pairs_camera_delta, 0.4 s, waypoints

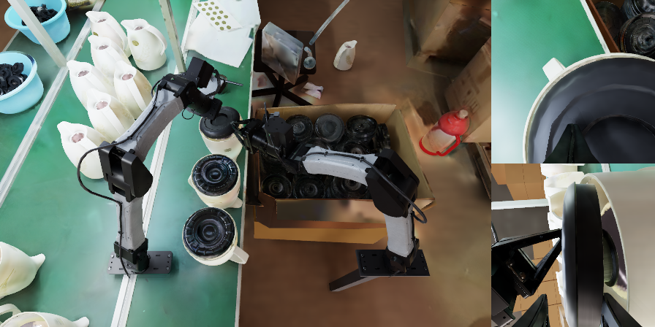R -31 -115 900, -76 -41 50, 19 60 78, 37. L -111 -174 941, 24 7 97, 89 38 -24, 0. Camera 950, -2 -49 -87

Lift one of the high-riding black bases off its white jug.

R: position x=-8 y=-5 z=+6 rotation rx=-0.4 ry=+0.1 rz=+0.0 grip=-1 | L: position x=+1 y=+4 z=+4 rotation rx=-1.5 ry=-0.4 rz=+0.8
